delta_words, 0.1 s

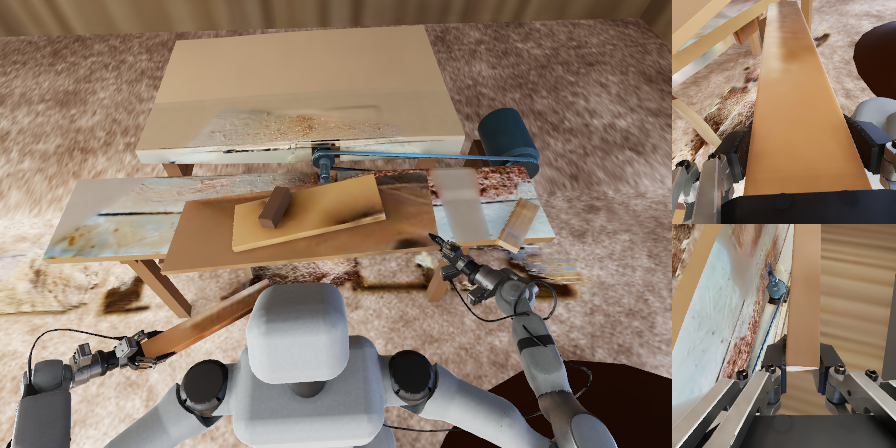R 296 976 630, -56 19 81, -25 -97 5, 21. L -506 1125 349, 69 55 47, 55 2 -83, 70. Camera 1177, 0 82 57, 100 0 0

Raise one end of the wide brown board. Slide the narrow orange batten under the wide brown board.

R left 3 up 19 away 2 tipaway 2 tipleft 1 close 21 L right 9 down 8 away 2 tipright 1 close 41
